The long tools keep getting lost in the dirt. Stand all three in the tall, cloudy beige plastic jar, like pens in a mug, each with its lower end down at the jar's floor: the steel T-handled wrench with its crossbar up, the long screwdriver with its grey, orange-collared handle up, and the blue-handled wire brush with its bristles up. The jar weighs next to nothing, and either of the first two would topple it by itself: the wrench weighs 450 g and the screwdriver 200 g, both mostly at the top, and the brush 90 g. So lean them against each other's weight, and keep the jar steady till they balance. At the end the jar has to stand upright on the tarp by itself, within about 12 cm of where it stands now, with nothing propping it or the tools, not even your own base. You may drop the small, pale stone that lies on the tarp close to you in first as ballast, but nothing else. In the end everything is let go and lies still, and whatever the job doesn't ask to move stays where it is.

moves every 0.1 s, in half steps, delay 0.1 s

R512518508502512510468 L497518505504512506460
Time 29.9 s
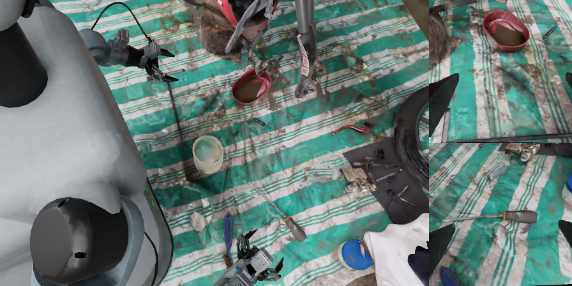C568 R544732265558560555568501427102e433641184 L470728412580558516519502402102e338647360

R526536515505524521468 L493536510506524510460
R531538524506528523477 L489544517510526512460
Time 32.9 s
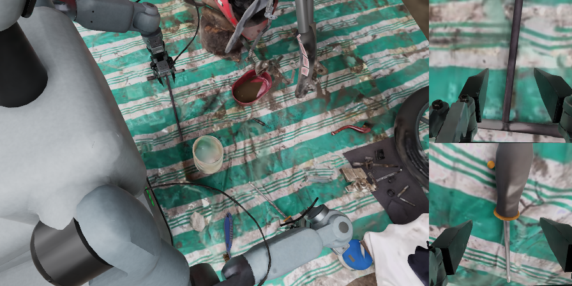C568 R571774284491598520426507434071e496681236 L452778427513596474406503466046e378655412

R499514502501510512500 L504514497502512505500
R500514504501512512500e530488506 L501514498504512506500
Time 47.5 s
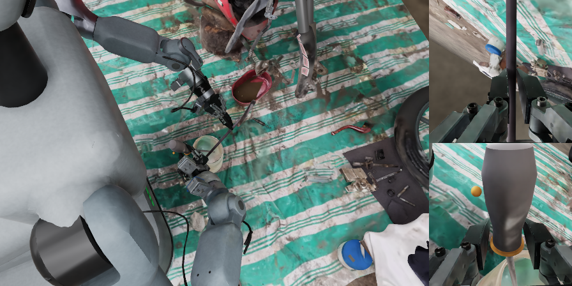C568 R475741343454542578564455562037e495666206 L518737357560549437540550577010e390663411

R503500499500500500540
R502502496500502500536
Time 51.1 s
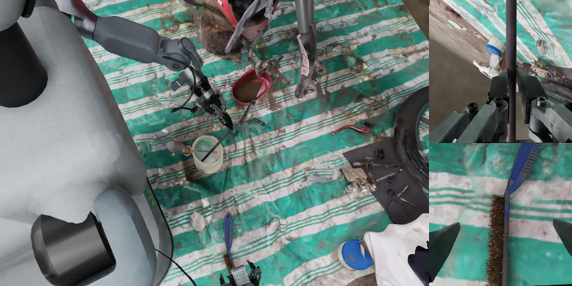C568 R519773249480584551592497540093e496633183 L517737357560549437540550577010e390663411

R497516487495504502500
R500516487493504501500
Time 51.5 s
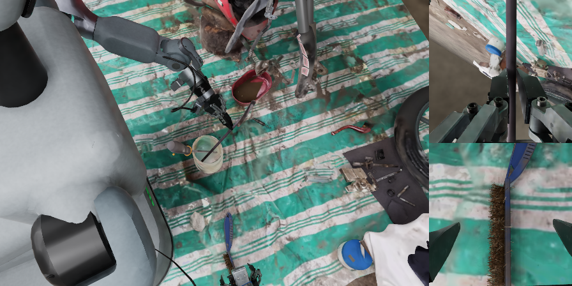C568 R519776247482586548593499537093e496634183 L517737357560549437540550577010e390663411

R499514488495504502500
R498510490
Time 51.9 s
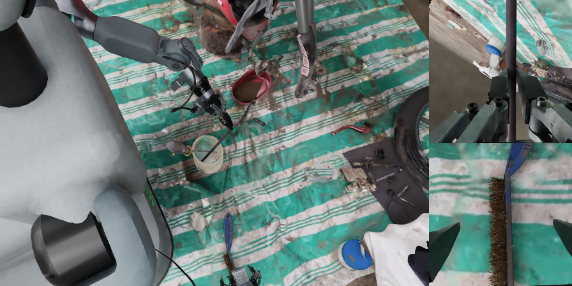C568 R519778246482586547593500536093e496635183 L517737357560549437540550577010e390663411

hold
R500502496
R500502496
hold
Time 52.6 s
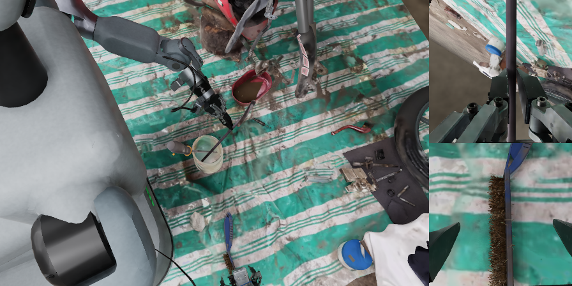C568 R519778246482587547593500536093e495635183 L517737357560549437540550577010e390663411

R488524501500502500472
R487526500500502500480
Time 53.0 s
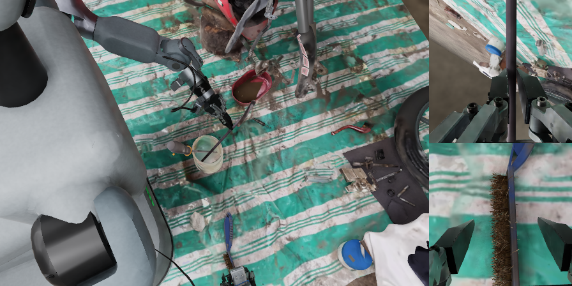C568 R517782246482587546594500535067e495638184 L517737357560549437540550577010e390663411

R497514501
R497516501
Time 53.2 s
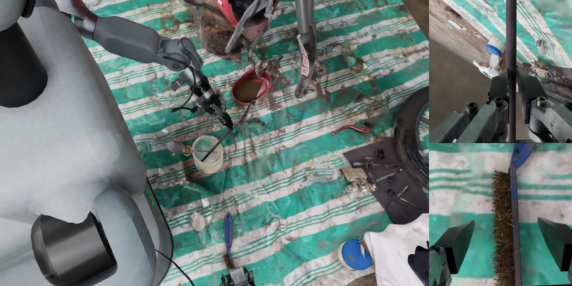C568 R517783246482587546594500535067e494639185 L517737357560549437540550577010e390663411

R502514501
R503514499
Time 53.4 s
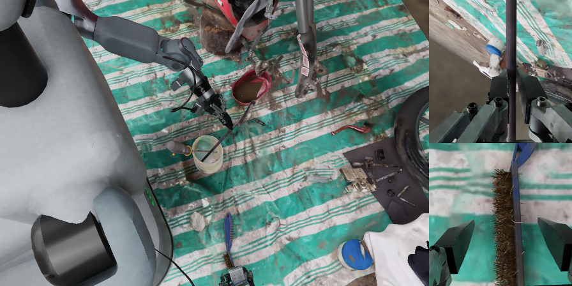C568 R517785246483587546594500535067e494641186 L517737357560549437540550577010e390663411

R500514500
R498510499
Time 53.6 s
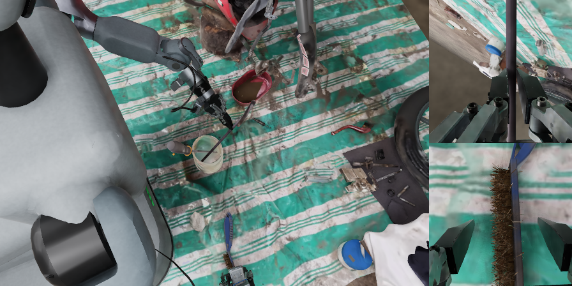C568 R517786246483587546594500535067e494642186 L517737357560549437540550577010e390663411

hold
hold
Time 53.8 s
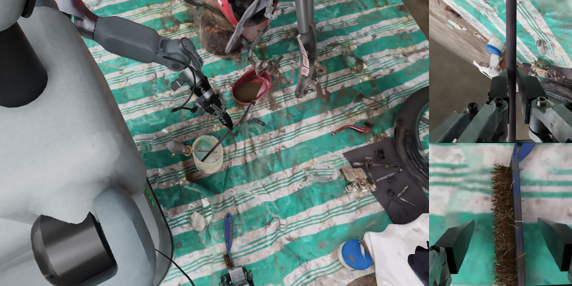C568 R517787246482587546594500535067e494642186 L517737357560549437540550577010e390663411

hold
hold
R502500501500500500460
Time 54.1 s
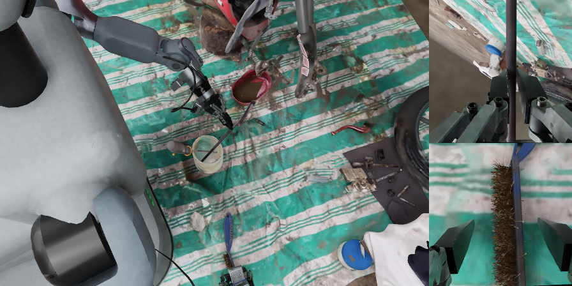C568 R517787246482587546594500535067e494642186 L517737357560549437540550577010e390663411

R500500500500500500460
R500500500500500500460
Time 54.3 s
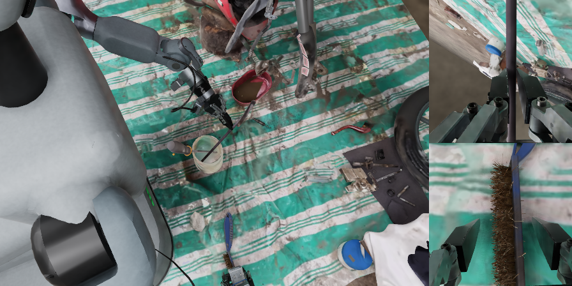C568 R517787246483587546594500535036e494642186 L517737357560549437540550577010e390663411

R500500500500500500464
R500500500500500500471
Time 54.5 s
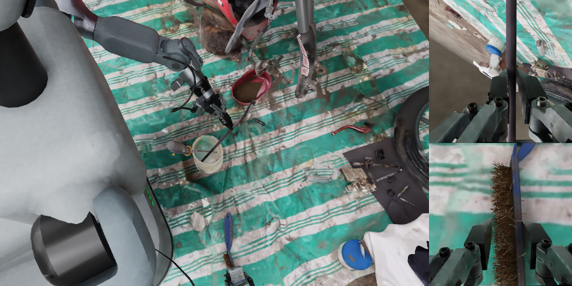C568 R517787246483587546594500535029e494642186 L517737357560549437540550577010e390663411

R500500500500500500472
R500500500500500500472
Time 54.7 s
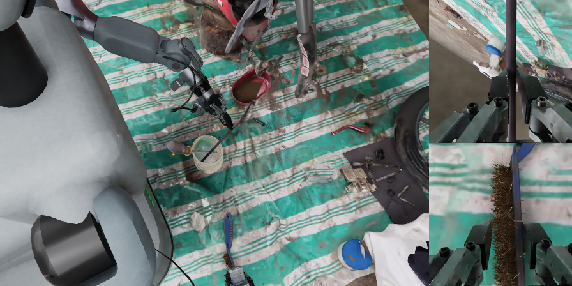C568 R517787246483587546594500535029e494642186 L517737357560549437540550577010e390663411

R499468502500508509490
R498436504501516516490
R500428509501520521490
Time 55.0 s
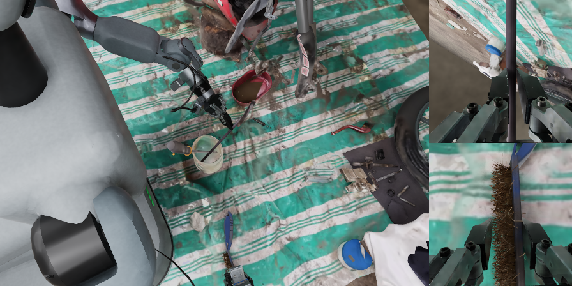C568 R517779247479585548596508527029e495637184 L517737357560549437540550577010e390663411

R491434518500524527490
R483440530501524530490
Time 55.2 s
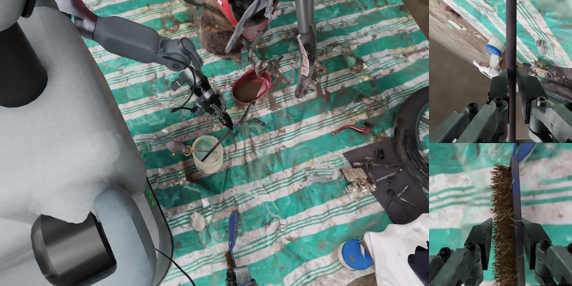C568 R515773249475583550597518518029e496633183 L517737357560549437540550577010e390663411

R483440534500524527490
R481440544500524527490
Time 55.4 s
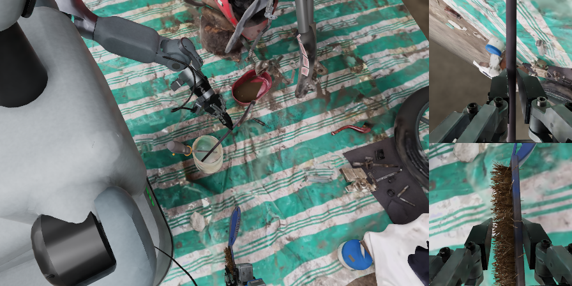C568 R514768252473581552596526511029e496631182 L517737357560549437540550577010e390663411

R474438548501524530490
R473438554504524529490
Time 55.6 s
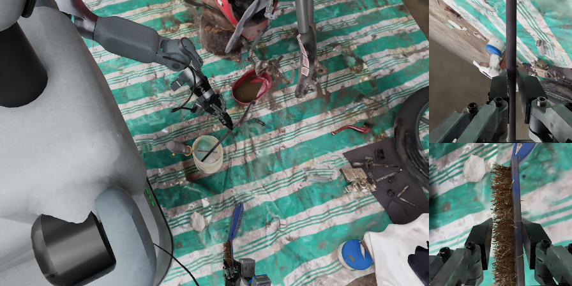C568 R512762257469577555593536502029e497629182 L517737357560549437540550577010e390663411

R473440556502524528490
R469440558501524530490
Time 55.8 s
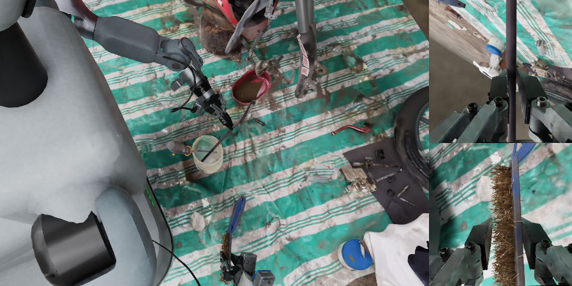C568 R509757262467574559589545493029e497627181 L517737357560549437540550577010e390663411

R469438563503524530490
R466440564501522530490
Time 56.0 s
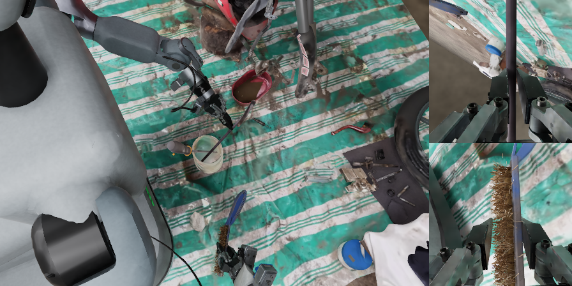C568 R506751269464569563582555486029e497625181 L517737357560549437540550577010e390663411

R466440564501522530490
R466438568503524530490e489494495
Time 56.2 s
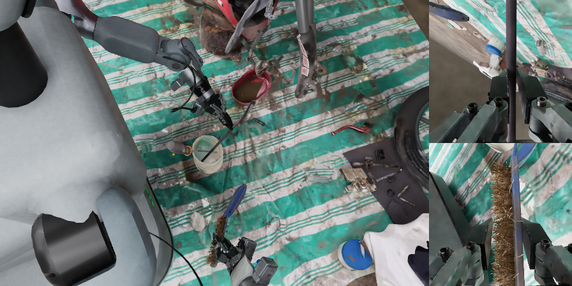C568 R502743277462564567571566477029e497624180 L517737357560549437540550577010e390663411

R465440567501524530490e487498494
R465440572503522530490
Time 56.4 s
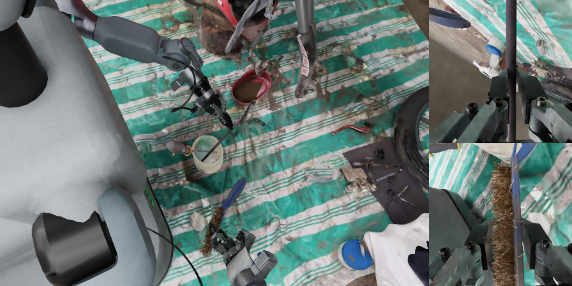C568 R500739281462561569564571472029e496624180 L517737357560549437540550577010e390663411

R462440573503522530490
R465442572504524529490
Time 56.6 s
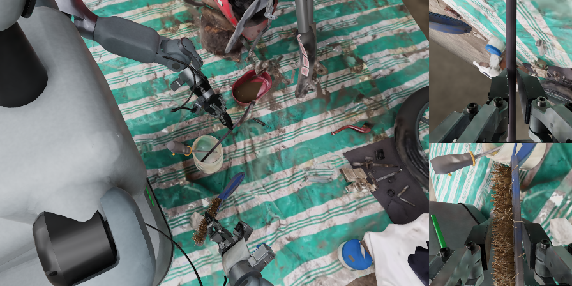C568 R497733289462556573553578467029e495624180 L517737357560549437540550577010e390663411

R461442570503522530490
R465444567503522530490
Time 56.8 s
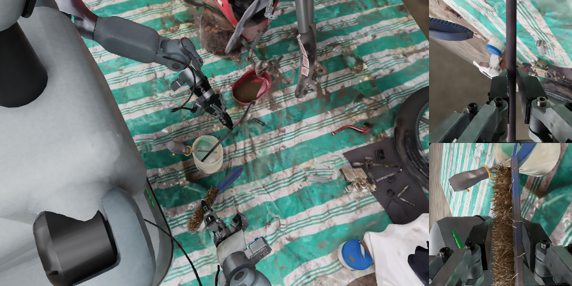C568 R493728296463552577541584463029e495624179 L517737357560549437540550577010e390663411

R466444568503522530490
R464448565500522531490
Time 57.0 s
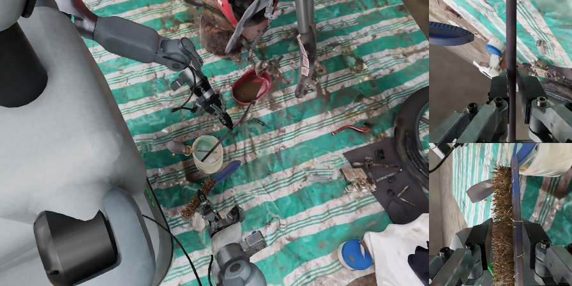C568 R491723302464547581528588461029e494625179 L517737357560549437540550577010e390663411

R465448563500520531490e501506503
R466450559502520532490e501508503
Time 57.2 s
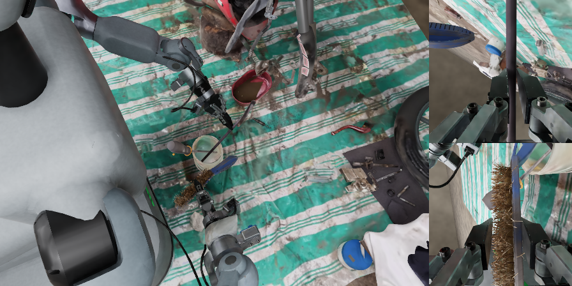C568 R488718309466544583514590459029e493626179 L517737357560549437540550577010e390663411

R470454556503522530490
R473460556501522530490
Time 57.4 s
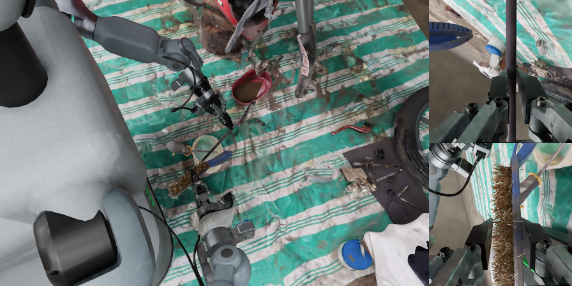C568 R485714314469539586500591459029e493627180 L517737357560549437540550577010e390663411

R470462552500522531490
R474468543498520530490
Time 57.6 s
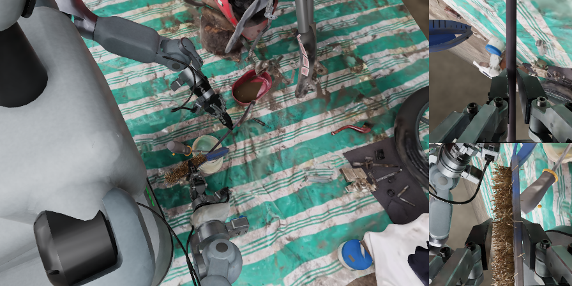C568 R483710320472537589487590459029e491630180 L517737357560549437540550577010e390663411

R480478532498516526490
R485484526499512520490
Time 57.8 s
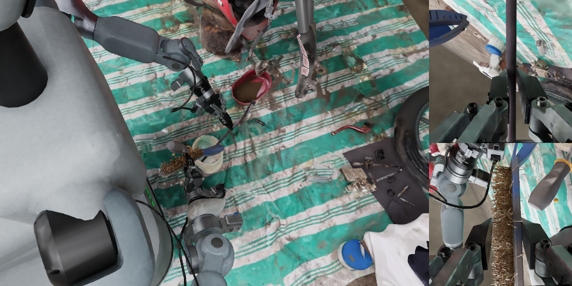C568 R481708323474535590475588459029e490632180 L517737357560549437540550577010e390663411

R491490513499506511490
R492494512500508513490
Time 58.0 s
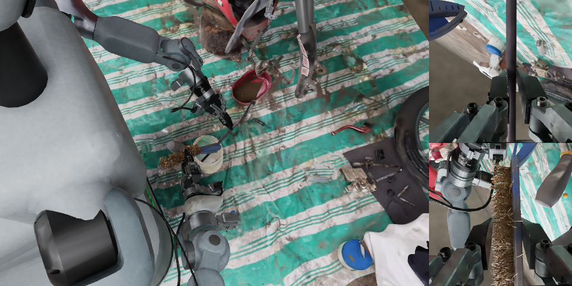C568 R480707325475534591470586459029e489633180 L517737357560549437540550577010e390663411

R493496514498512517490
R488498514497514519490
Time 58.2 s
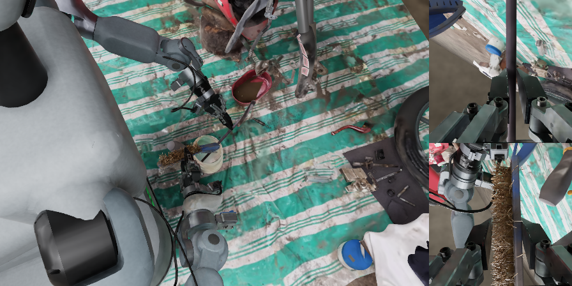C568 R480707326477533591463584460029e488634180 L517737357560549437540550577010e390663411

R490496511500510513490
R492502507499510515490
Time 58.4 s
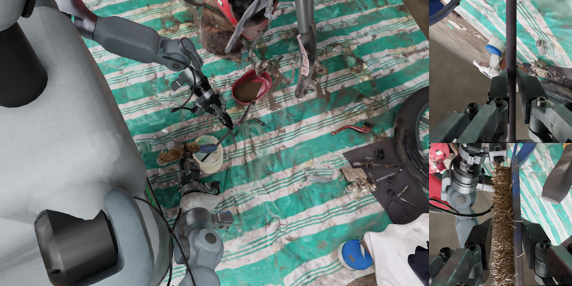C568 R479707327480532592456581462029e487635180 L517737357560549437540550577010e390663411

R496508504497514519490e495508502
R494512504497514521490
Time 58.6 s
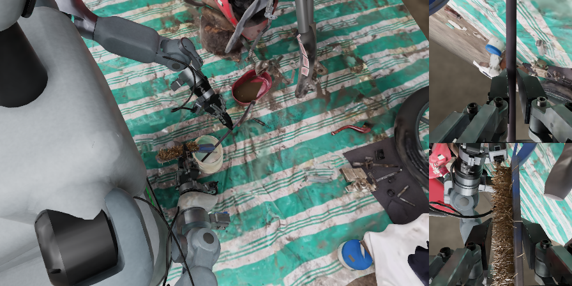C568 R479708328482532593450579463029e486636180 L517737357560549437540550577010e390663411

R494508504498508513490
hold
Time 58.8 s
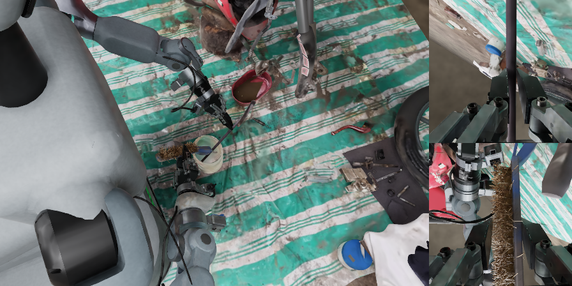C568 R479709328483532593445576464029e486637181 L517737357560549437540550577010e390663411

hold
hold
